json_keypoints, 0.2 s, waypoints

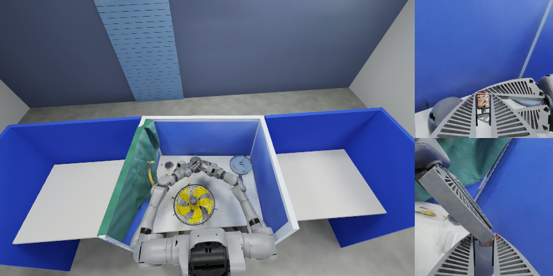R 643 53 186, 63 73 -27, 74 -46 49, 31. L 636 64 205, 69 -62 -37, -60 -78 19, 22. Camera -115 -13 1421, 63 -1 -77, -5 -100 -3
{"right": {"points": [567.4, -35.1, 217.8, 623.8, 64.3, 173.1, 661.7, 40.9, 198.0]}, "left": {"points": [553.5, 138.6, 250.2, 623.3, 47.5, 209.2, 648.7, 80.2, 201.3]}}

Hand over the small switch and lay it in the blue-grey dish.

{"right": {"points": [566.4, -33.8, 217.8, 624.4, 64.6, 174.2, 659.1, 43.1, 197.0]}, "left": {"points": [553.7, 138.7, 250.2, 618.3, 40.9, 210.9, 654.2, 87.2, 199.8]}}
